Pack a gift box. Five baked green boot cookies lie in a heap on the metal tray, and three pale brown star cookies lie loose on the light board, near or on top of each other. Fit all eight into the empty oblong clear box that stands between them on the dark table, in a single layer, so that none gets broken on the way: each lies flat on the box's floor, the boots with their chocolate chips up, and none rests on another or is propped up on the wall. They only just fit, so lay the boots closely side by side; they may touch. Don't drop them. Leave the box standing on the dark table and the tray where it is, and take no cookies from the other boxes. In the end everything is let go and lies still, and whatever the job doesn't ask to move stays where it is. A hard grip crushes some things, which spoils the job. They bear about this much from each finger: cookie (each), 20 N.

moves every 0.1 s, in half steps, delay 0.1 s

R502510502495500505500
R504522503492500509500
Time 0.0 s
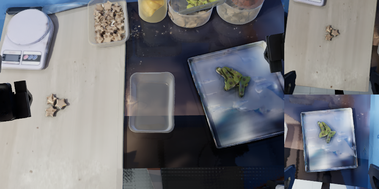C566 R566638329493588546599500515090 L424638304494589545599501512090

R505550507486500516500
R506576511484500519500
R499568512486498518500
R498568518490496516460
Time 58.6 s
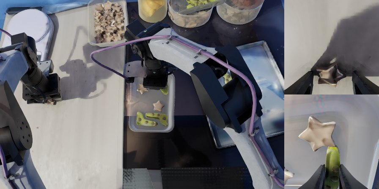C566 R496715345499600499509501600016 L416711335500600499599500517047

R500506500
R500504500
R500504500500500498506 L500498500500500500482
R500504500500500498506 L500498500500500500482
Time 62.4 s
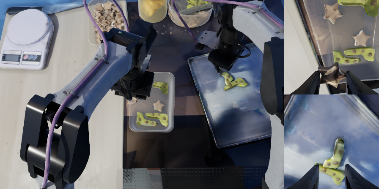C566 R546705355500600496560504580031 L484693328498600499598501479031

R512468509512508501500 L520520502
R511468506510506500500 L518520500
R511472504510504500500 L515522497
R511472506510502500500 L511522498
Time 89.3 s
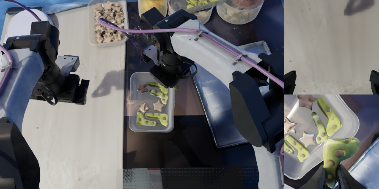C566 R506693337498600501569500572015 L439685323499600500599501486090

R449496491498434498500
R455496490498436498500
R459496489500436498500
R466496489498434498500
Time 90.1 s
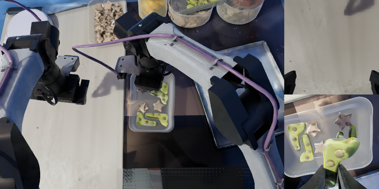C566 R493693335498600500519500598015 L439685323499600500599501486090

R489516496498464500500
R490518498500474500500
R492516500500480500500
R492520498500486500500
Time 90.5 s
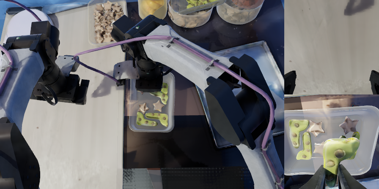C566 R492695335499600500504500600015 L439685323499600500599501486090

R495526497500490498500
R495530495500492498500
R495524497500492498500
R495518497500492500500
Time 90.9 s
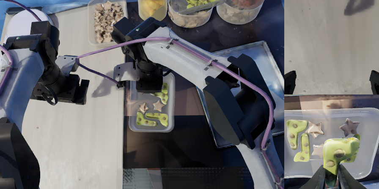C566 R492697335499600500502500600015 L439685323499600500599501486090

R493512496500492500500
R495510495500492500500
R495508495500492500500
R495508495500492498500
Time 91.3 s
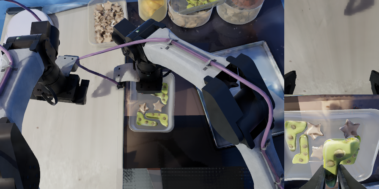C566 R492698335498600500502500600015 L439685323499600500599501486090

R495504495500494498500
R496504497
hold
hold
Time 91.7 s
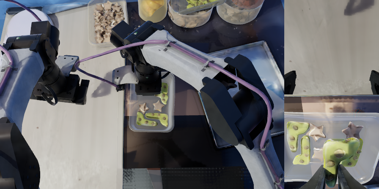C566 R491699334499600500499500600015 L439685323499600500599501486090

hold
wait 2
R500516502500498502500
R498534502500496502500
R498554500500492500500
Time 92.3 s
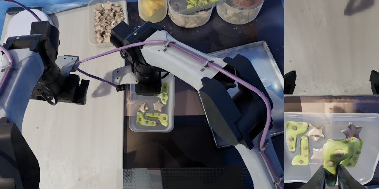C566 R491700334499600500498500600015 L439685323499600500599501486090

R498562502500492500500
R495556503500492500500
R491538504502494502500
R491528506503496505500
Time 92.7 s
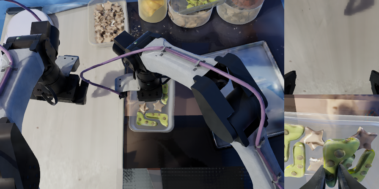C566 R492709334500600498495502600015 L439685323499600500599501486090

R493524503
R496524501
R496522501
R496522501
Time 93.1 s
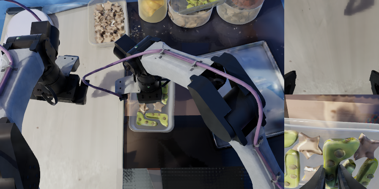C566 R491713334499600500493500600015 L439685323499600500599501486090

R498520500
R500518498498500500500
R501516496
R501512496
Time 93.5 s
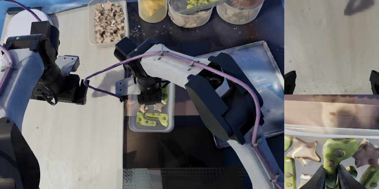C566 R491716334499600500493500600015 L439685323499600500599501486090

R501508496
R501508496
R501508496
R501508496
R501508496
R501508496
R501506496
R501506496498500498506
R501506496498500498506
R501506496498500498505
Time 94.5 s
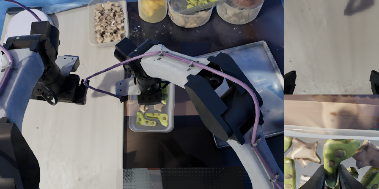C566 R491716334499600500493500600018 L439685323499600500599501486090

R502506498
R500506500
R500506500
R497482504
R494458507502500500500
R499424506
R504392503
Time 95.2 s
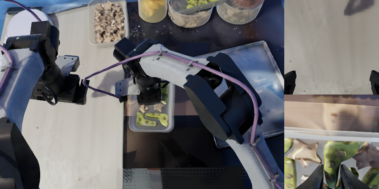C566 R491715334500600499493501600020 L439685323499600500599501486090

R516372499
R529358498
R533330499503500505540
R524356503505500505540
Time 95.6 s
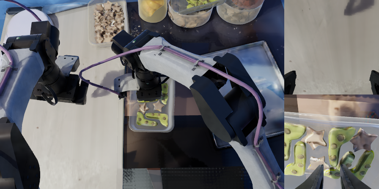C566 R492706333501600497492503600029 L439685323499600500599501486090

R524346503505500505540
R524386493502500502531
R522412490502498500522
R519434490502500502507
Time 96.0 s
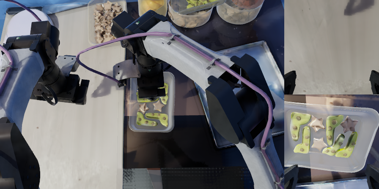C566 R493692335500600499493501600086 L439685323499600500599501486090

R516442493
R513444497505500505500
R510444500507500506500
R506446501507500506500
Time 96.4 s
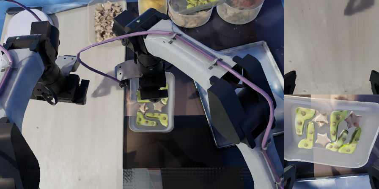C566 R495690334502600497492503600089 L439685323499600500599501486090

R502460502505500505500
R500480502
hold
R500508498
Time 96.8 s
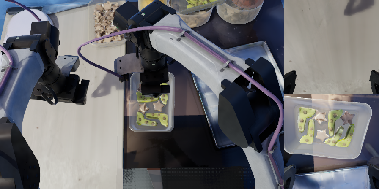C566 R495683334499600500492500600089 L439685323499600500599501486090

R500508500
R500508500
R498508500
R498508500
R500508500
R500508500
R500508500
R498508500
R500508500
R498506500
R498506500
R498504502
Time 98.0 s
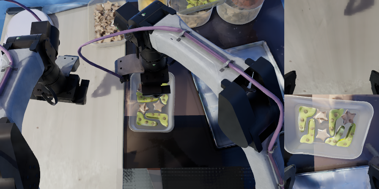C566 R496683334499600500492500600089 L439685323499600500599501486090

hold
hold
hold
hold
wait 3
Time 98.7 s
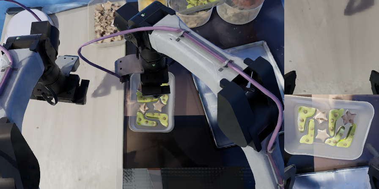C566 R495684334499600500492500600089 L439685323499600500599501486090

hold
hold
hold
hold
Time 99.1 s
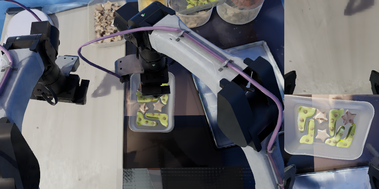C566 R495684334499600500492500600089 L439685323499600500599501486090

hold
hold
hold
hold
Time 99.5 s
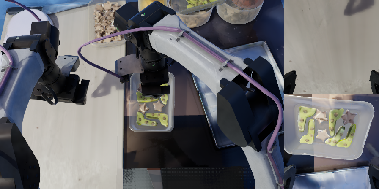C566 R495684334499600500492500600089 L439685323499600500599501486090

done
